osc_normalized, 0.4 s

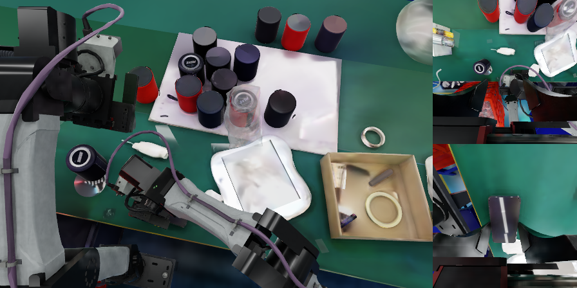R 163 180 23, -2 33 -94, 99 -12 -6, 66. L 272 275 305, 47 0 -88, -1 -100 0, 87. Camera 51 19 797, 39 7 -92, 19 -98 0

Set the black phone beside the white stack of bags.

[0.003, 0.005, -0.094, 0.002, 0.001, 0.000, -0.09, 0.000, 0.000, 0.000, 0.000, 0.000, 0.000, -1.00]
